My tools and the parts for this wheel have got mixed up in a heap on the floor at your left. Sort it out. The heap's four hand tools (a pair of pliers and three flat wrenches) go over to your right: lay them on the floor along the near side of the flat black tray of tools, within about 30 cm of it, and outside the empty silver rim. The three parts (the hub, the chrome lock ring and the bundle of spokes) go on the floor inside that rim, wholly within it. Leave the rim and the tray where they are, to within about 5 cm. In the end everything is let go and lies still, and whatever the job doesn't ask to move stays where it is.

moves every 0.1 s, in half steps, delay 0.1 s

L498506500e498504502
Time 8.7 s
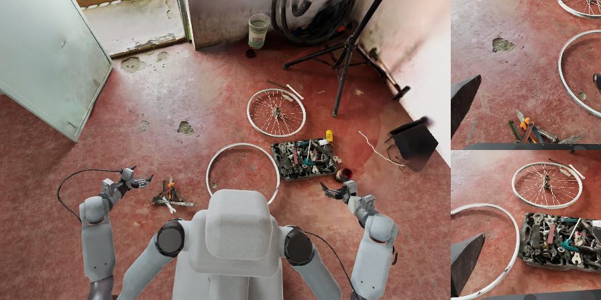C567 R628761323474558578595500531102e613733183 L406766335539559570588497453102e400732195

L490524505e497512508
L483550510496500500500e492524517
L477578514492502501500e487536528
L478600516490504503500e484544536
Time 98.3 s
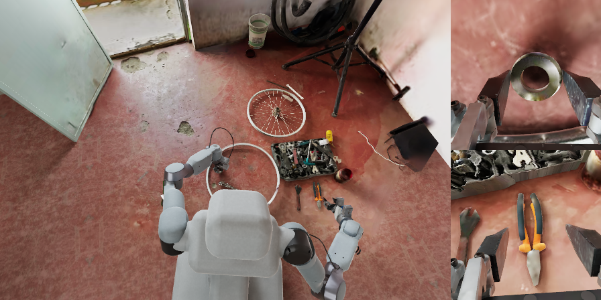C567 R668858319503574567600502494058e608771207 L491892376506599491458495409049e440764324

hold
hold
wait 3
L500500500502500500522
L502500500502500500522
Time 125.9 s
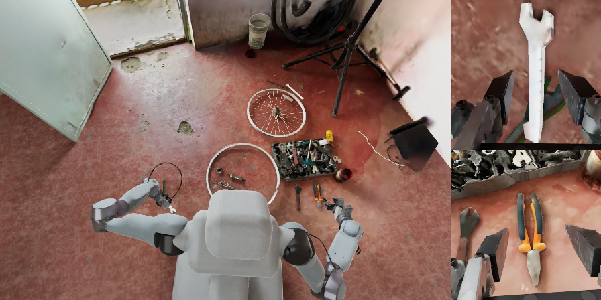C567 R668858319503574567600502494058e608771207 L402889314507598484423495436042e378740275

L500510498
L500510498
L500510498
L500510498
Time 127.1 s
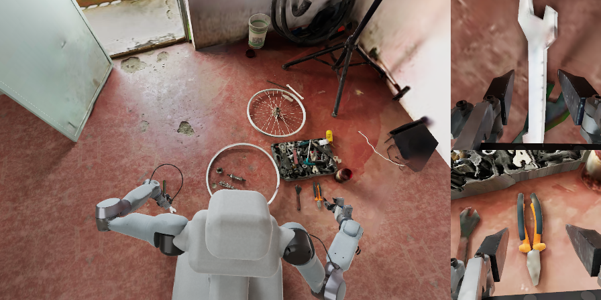C567 R668858319503574567600502494058e608771207 L402894314507598484423495436042e379743276

hold
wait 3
L500504498
hold
hold
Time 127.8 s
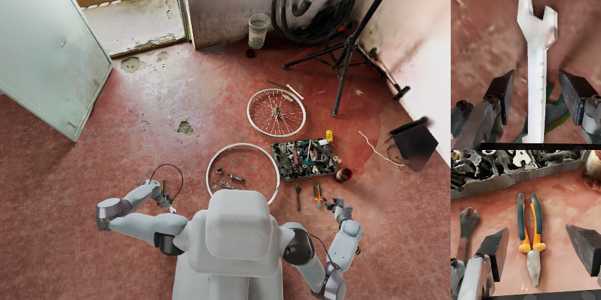C567 R668858319503574567600502494058e608771207 L402894314507598484423495436042e380744276

hold
hold
hold
L500502500
hold
hold
hold
hold
L500502500
L500504500
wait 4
L500502500500502500460
L500502500500502500460
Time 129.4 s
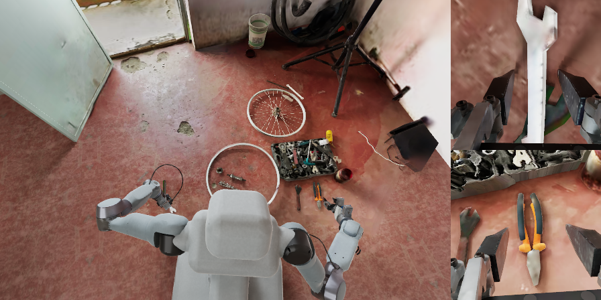C567 R668858319503574567600502494058e608771207 L402894314508598484423496437030e380744276

L498498498500500500470
L498498500500500500484
L498498500500500500484
L500498500500500500484
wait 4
L500474500
L500450500
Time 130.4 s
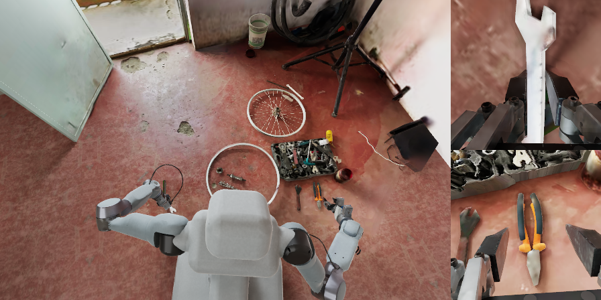C567 R668858319503574567600502494058e608771207 L402894313507598483423495437017e379742276

L511424511502496500490
L526412515502490498490
L544410519502484498490
L553412523502480498490
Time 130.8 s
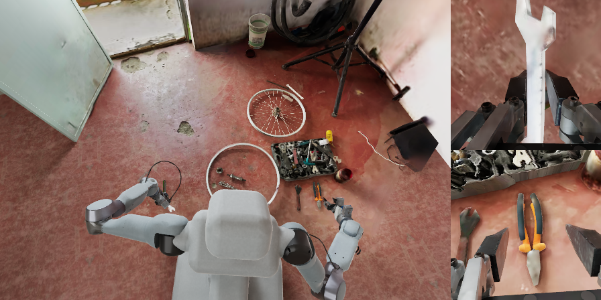C567 R668858319503574567600502494058e608771207 L404877314507598484428494431017e375732272

L561416524502480498490
L553418523502480498490
L536452514502490498490
L515482508
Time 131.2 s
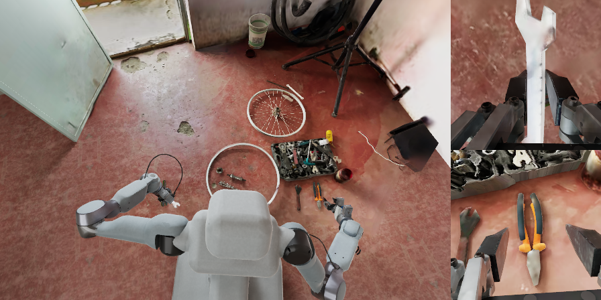C567 R668858319503574567600502494058e608771207 L413864316510598485437495422017e373725270

L504498502
hold
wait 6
L517502508502496498490e500506504
L559510528505488491490e506522515
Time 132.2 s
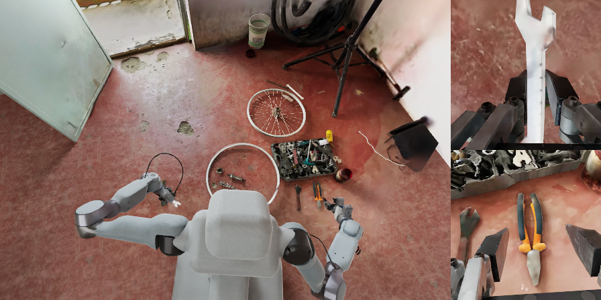C567 R668858319503574567600502494058e608771207 L414863317511598486438495422017e373725270

L616518550506476481490e514544535
L662520567503468475490e526562554
L683514579501462476490e536568573
L698506581500460478490e547568585
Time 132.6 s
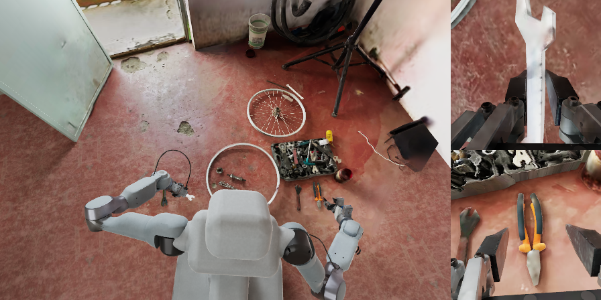C567 R668858319503574567600502494058e608771207 L440866328526596492455505411017e377734278

L693498572494462485490e559560596
L681494557491468491490e567550603
L658490543490474497490e573534603
L627490525488480503490e572520593
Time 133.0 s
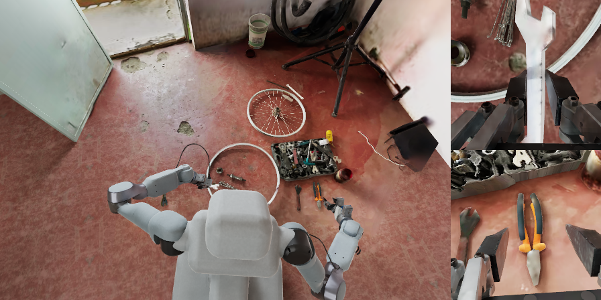C567 R668858319503574567600502494058e608771207 L483865341537593496484503401017e391746299

L594490512489486509490e565508580
L563492505493492509490e553502561
L534496502497496506490e532498535
L508502501e512498515
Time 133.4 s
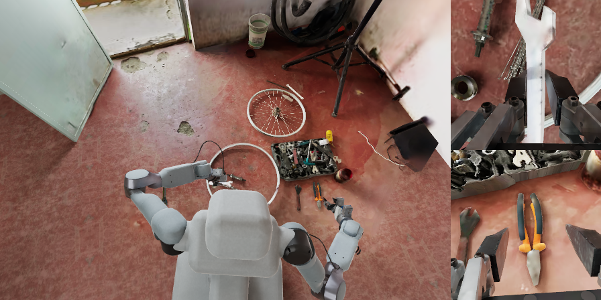C567 R668858319503574567600502494058e608771207 L498863342533594494491497401017e401748311

hold
L496502500
hold
hold
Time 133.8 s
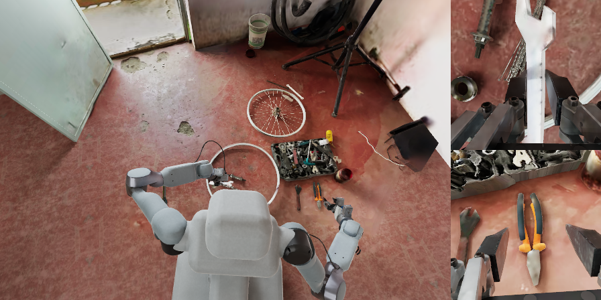C567 R668858319503574567600502494058e608771207 L498863343532594493491496400017e402748313

R485504508500496502500e500502504
R447514528498488504500e499510512
R394524558499476508500e499520526
R336528586499462512500e496528541
R289528599498452514500e494536553
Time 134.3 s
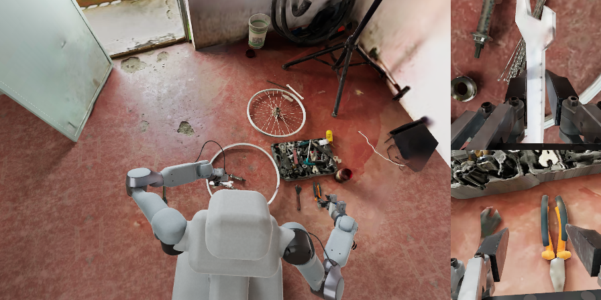C567 R654861326492575566600506506058e608774211 L498863342532594493491496400017e402748313

R254520605498444514500e493538563
R229504599500436514500e492540573
R217490585501430512500e493538581
R217474565503428508500e491534587
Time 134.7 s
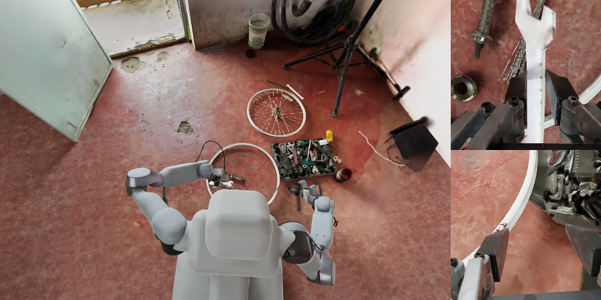C567 R605865344460574554588515545058e606781223 L498864342532594493491496400017e402748313

R227464539502426502500e492530591
R246454517504426500500e492524593
R277452500506428495500e492518593
R311456484507434491500e491512589
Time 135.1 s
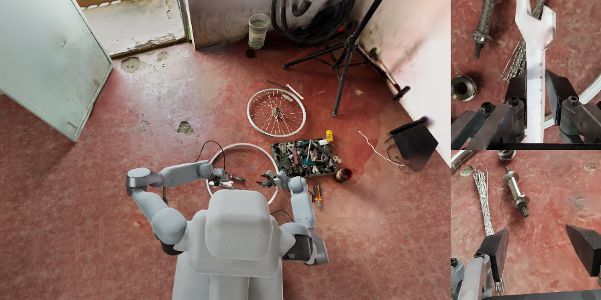C567 R549858349437574523548514586058e605786243 L498864342532594493491496400017e402748313

R342458475507440489500e493506581
R378464469507448487500e494502571
R410470471507458489500e496498559
R437480477505470491500e497498543
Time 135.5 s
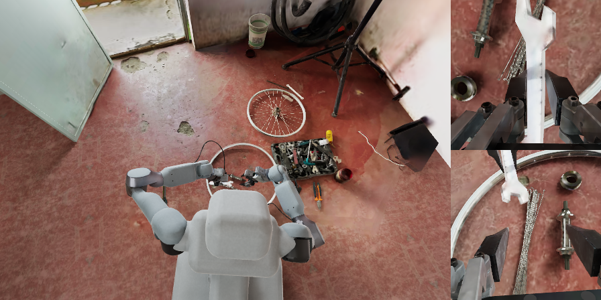C567 R525852343439579503515508599058e604787257 L498864342532594493491496400017e402748313

R464488486503482494500e497498526
R483492496502492498500e497500512
R496496500
hold
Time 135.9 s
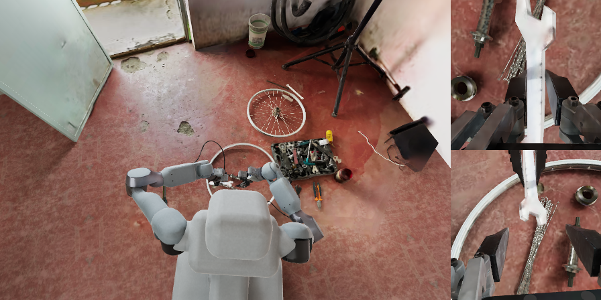C567 R521850342441581499507506600058e603787261 L498864342532594493491496400017e402748313

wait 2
R490508501
R484518502
R480524500
R484522500
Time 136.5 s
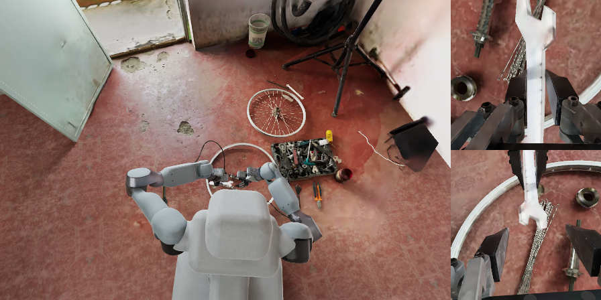C567 R518853342441581499507506600058e602788262 L498864342532594493491496400017e402748313

R486518500e503496512
R488518501e507494513
R494518501
R494518499
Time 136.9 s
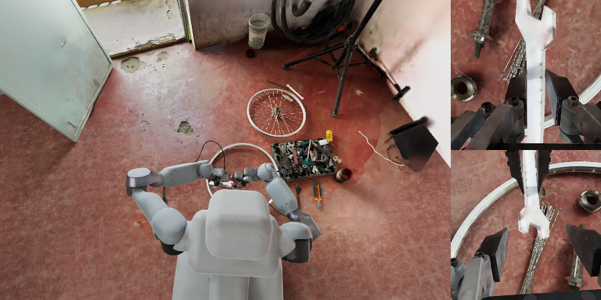C567 R516855342441581499507506600058e601788263 L498864342532594493491496400017e402748313

R490514501
R490512501
R492510501
R494510501
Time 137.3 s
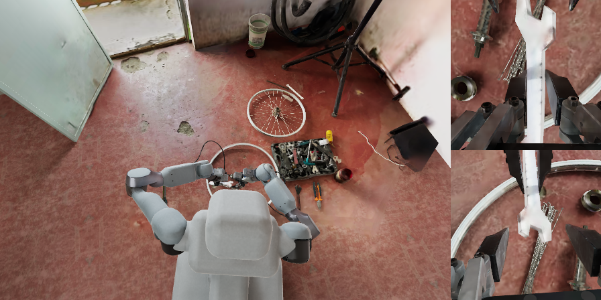C567 R514858342441581499507506600058e600788264 L498864342532594493491496400017e402748313

R494510501
R494510501
R494510501
R494510501
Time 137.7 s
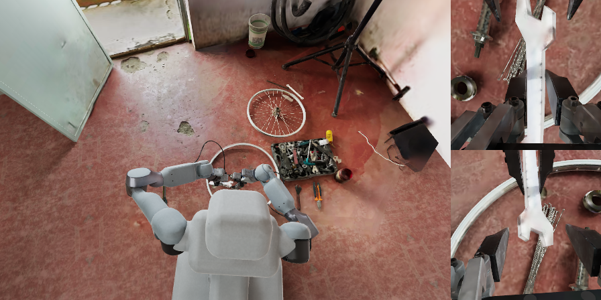C567 R512860342441581499507506600058e599789264 L498864342532594493491496400017e402748313

R494508501e501498508
R494508501e501498510
R498510500
R498510500
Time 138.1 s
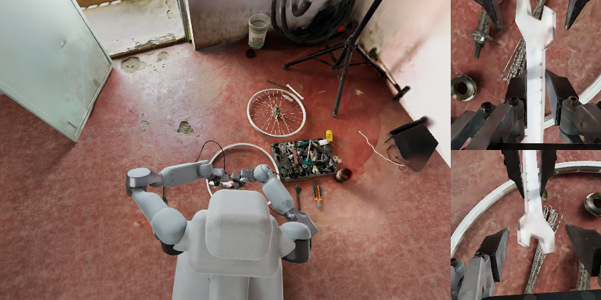C567 R511861342441581499507506600058e599789265 L498864342532594493491496400017e402748313

R494508501
R494508503
R498506502500500500460
R500504502500500500460
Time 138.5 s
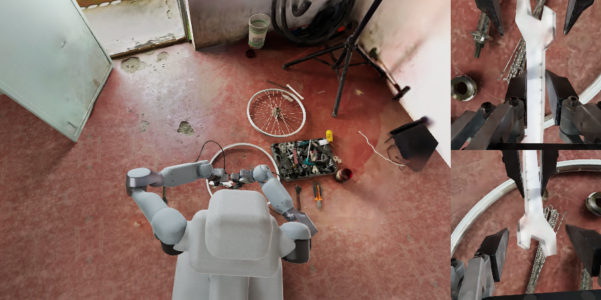C567 R510862342441581499507506600053e598789265 L498864342532594493491496400017e402747313

R500502500500500500460
R500500502500500500465 L502500496
R500500502500500500465 L502500496
R500500502500500500465
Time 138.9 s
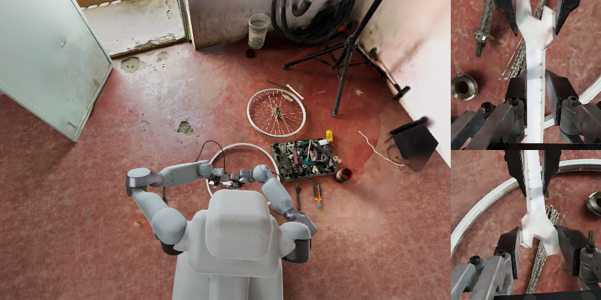C567 R510862342441581499507506600036e598789265 L498864343532594494491496400017e402747313

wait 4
L502500498500500500520
L502500498500500500520
L502500498500500500517
L498500504500500500505
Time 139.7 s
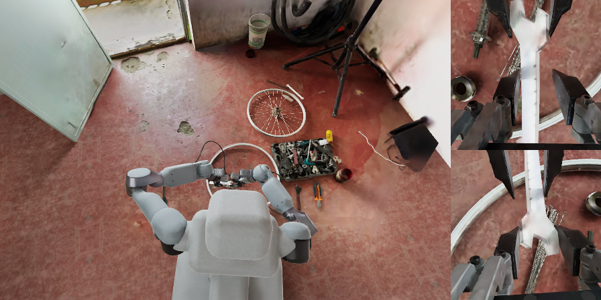C567 R510862342441581499507506600036e598789266 L498863342532594493491496400035e402748313

L498500504
L499502508
L497502510
L489480509502500500520
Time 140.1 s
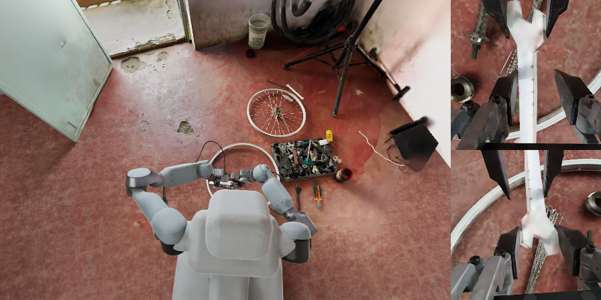C567 R510862342441581499507506600036e598789266 L498863341532594492491495401035e401747313

L483458508502500500520
L479446512502498500534
L483444512502498500524
L489466511502500500515e488468503
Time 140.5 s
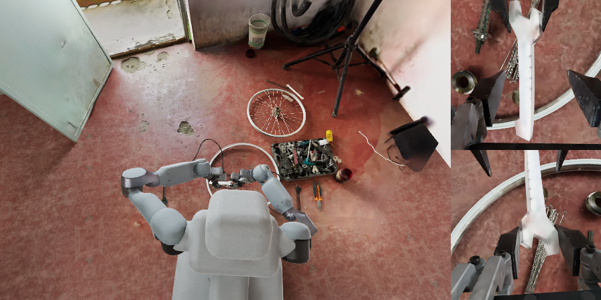C567 R510863342441581499507506600036e598789266 L495855341532594492491495401072e398743312

L497486510e497480508
L497500508
L499500508
L501500508
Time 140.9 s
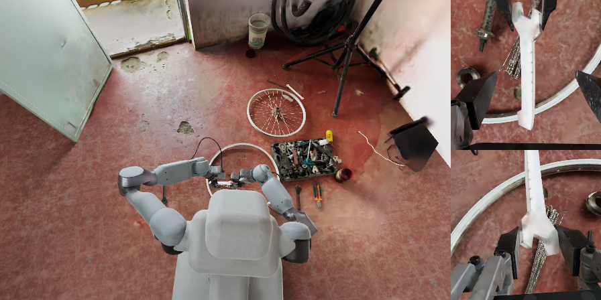C567 R510862342441581499507506600036e598789264 L494853341533594492490495401075e397740312

L501498508
L499498508
L499500508
L499500510
L499500508
L499500508
L497500508
L497500508
L499500508
L499500508
L497500508
L497500508
L499500508
L499500508
L497500508
L497500508
L499500508
L499500508
L497500508
L497500508
R504502502500502502490e499500494 L499500508
R513504505499512506490e502502480 L499500508
R525506511495524513490e502504462 L497500508
R550512517494534515490e504506441 L497500508
R579520524494546517490e504504423 L499500508
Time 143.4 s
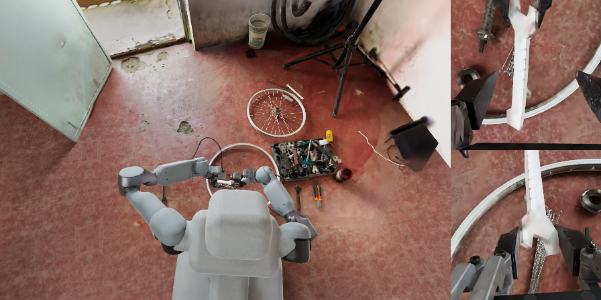C567 R514863345435575506520509597036e598790257 L494853341533594492490495401075e397740312

R611528522494556517490e506500407 L499500508
R649536516494564515490e507494395 L497500508
R686540508495570511490e506486389 L497500508
R720544492494574505490e506478387 L499500508
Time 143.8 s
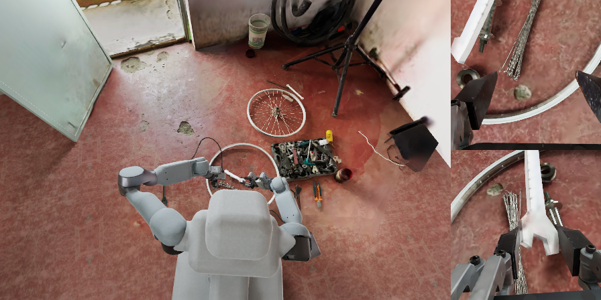C567 R540868349435568534559517579036e599789239 L494853341533594492490495401075e397740312

R750542471496576500490e506468387 L499500508
R772534449498574496490e506460391 L497500508
R785524423497572490490e507454397 L497500508
R782508407498568484490e506450407 L499500508
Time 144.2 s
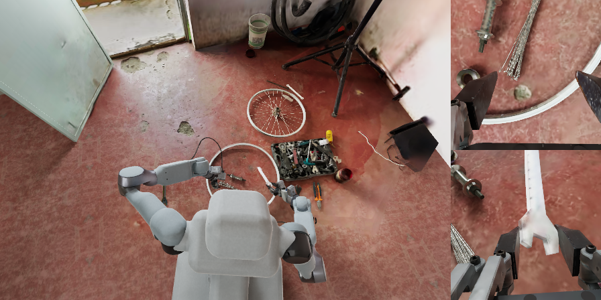C567 R591874341461569561591517538036e599782218 L494853341533594492490495401075e397740312

R764492395498560482490e505450417 L499500508
R734480394498552482490e505454431 L497500508
R697472406500542484490e504458445 L497500508
R645472426501530488490e504468461 L499500508
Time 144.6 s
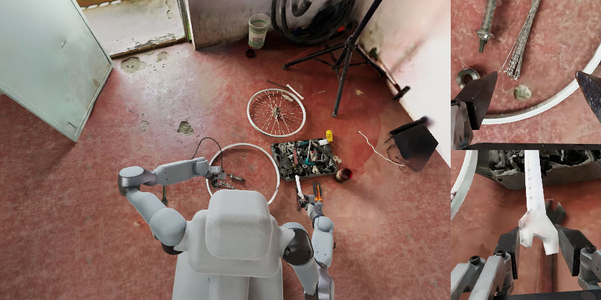C567 R633871324491572569600508505036e600774204 L494853341533594492490495401075e397740312

R588480454499518492490e504480477 L499500508
R536490482500506496490e501492492 L497500508
R508496497 L497500508
L499500508
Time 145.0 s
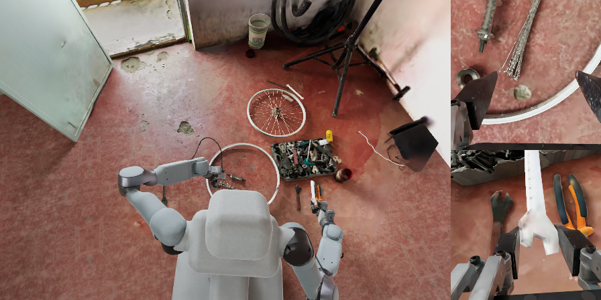C567 R648868316502572569600503494036e600771200 L494853341533594492490495401075e397740312

L499500508
L497500508
L497500508
L499500508
L499500508
L497500508
L497500508
L499500508
L499500508
L497500508
L497500508
L499500508
L499500508
L497500508
L497500508
L499500508
L499500508
L497500508
L497500508
L499500508
L499500508
L497500508
L497500508
R502512500 L499500508
R500524500 L499500508
R498534498 L497500508
R498536498 L497500508
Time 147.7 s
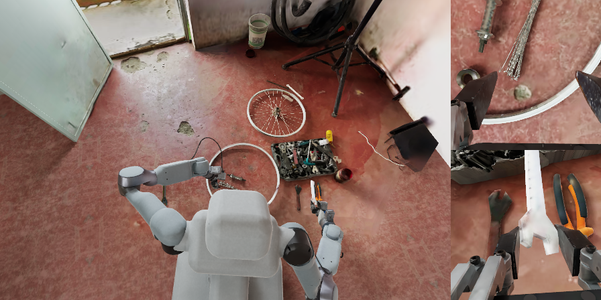C567 R649870316502571570600502494036e600772201 L494853341533594492490495401075e397740312

R498536496 L499500508
R498530496 L499500508
R498530496 L497500508
R498532498 L497500508
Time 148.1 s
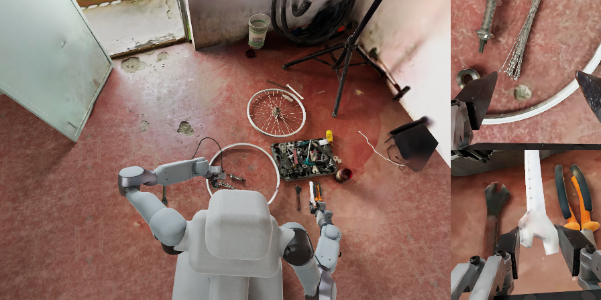C567 R649876316502571570600502494036e600774204 L494853341533594492490495401075e397740312

R496534496 L499500508
R496534496 L499500508
R496530496 L497500508
R496526496 L497500508
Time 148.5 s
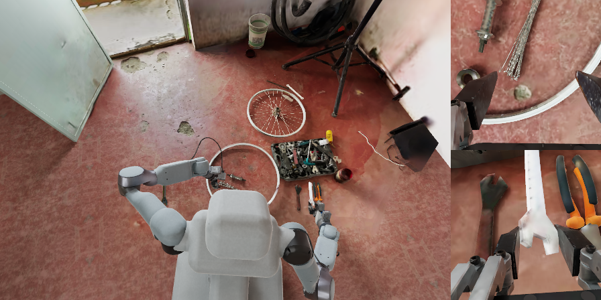C567 R649881316502572570600502494036e600776207 L494853341533594492490495401075e397740312

R496524496 L499500508
R496524496 L499500508
R496522496 L497500508
R494520497 L497500508
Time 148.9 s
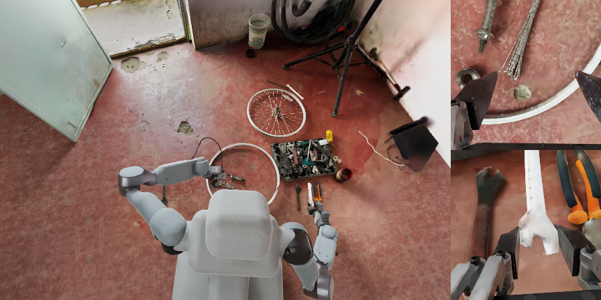C567 R649885316503572570600502494036e600777209 L494853341533594492490495401075e397740312

R494518499 L499500508
R494516499 L499500508
R494516497 L497500508
R494516497 L497500508
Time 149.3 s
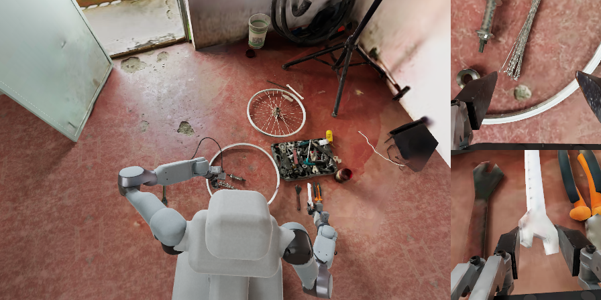C567 R649887316503572570600502494036e600778210 L494853341533594492490495401075e397740312

R494514497 L499500508
R494512499 L499500508
R494514499 L497500508
R494514499 L497500508
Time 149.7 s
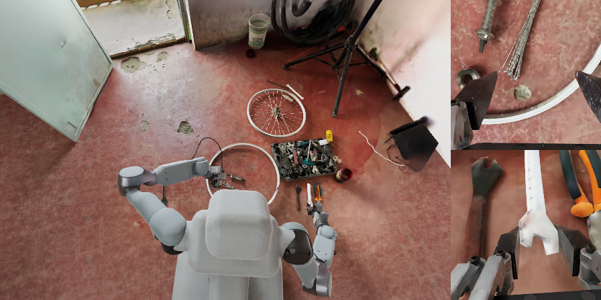C567 R649889316503572570600502494036e600779211 L494853341533594492490495401075e397740312

R494514497 L499500508
R494514497 L499500508
R494516499 L497500508
R494514499 L497500508
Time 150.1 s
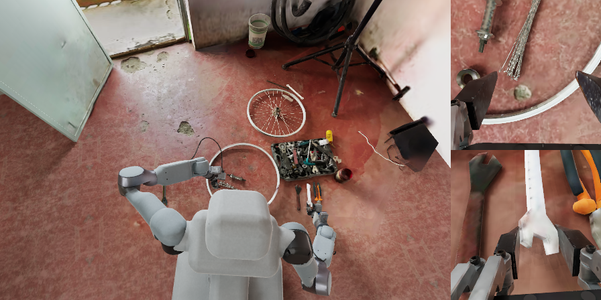C567 R649891316503572570600502494036e600780213 L494853341533594492490495401075e397740312

R494512499 L499500508
R494510497 L499500508
R494508497 L497500508
R494506499 L497500508
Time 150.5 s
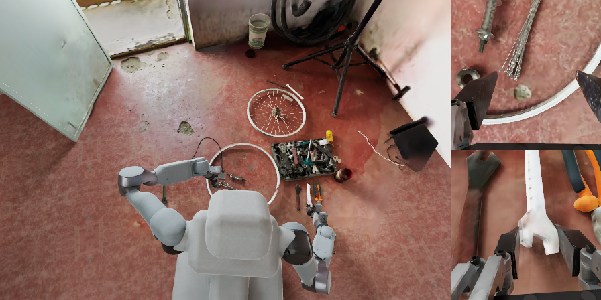C567 R649893316503572570600502494036e600780214 L494853341533594492490495401075e397740312

R494504499 L499500508
R492504499 L499500508
R494504499 L497500508
R494504499 L497500508
R494504499 L499500508
R494504499 L499500508
R494504499 L497500508
R496502498 L497500508
L499500508
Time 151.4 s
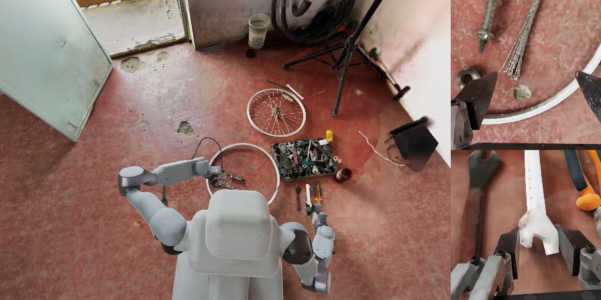C567 R649893316502572570600503494036e600780214 L494853341533594492490495401075e397740312

L499500508
L497500508
L497500508
L499500508
L499500508
L497500508
L497500508
L499500508
L499500508
L497500508
L497500508
L499500508
L499500508
R500500500500500500518 L497500508
R500500500500500500518 L497500508
R500500500500500500516 L499500508
R500500500500500500506 L499500508
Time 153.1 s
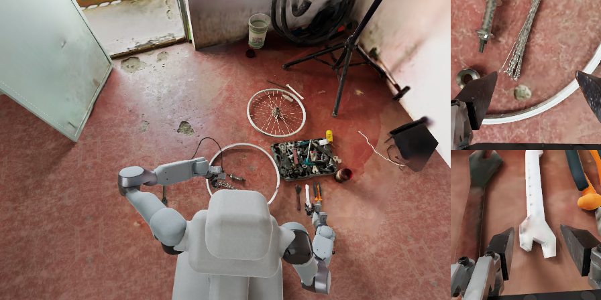C567 R649893316502572570600503494049e600780214 L494853341533594492490495401075e397740312

L497500508
L497500508
L499500508
L499500508
R500476500 L497500508
R500452500 L497500508
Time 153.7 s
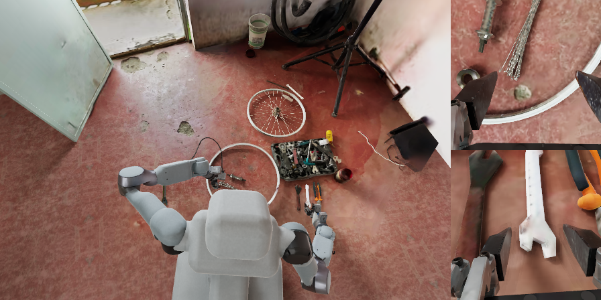C567 R648892316502572569600503494053e600779212 L494853341533594492490495401075e397740312

R502422502 L499500508
R502404504 L499500508
R505394508 L497500508
R503392508 L497500508
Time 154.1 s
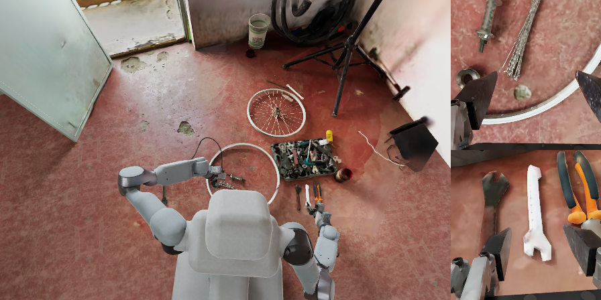C567 R648878315502572569600504493053e600774204 L494853341533594492490495401075e397740312

R503396508502500498505 L499500508
R501402506502500498505 L499500508
R501440506 L497500508
R502476504 L497500508
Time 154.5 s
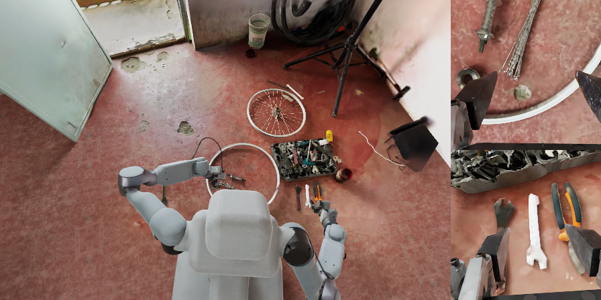C567 R648860315502572570600504493057e600768196 L494853341533594492490495401075e397740312

L499500508
L499500508
L497500508
L497500508
L499500508
L499500508
L497500508
L497500508
L499500508
L499500508
L497500508
L497500508
L499500508
L499500508
L497500508
L497500508
L499500508
L499500508
L497500508
L497500508
L499500508
L499500508
L497500508
L499502508502496500500e498502496
L498504504499488494500e490508485
L496508496493476489500e478514466
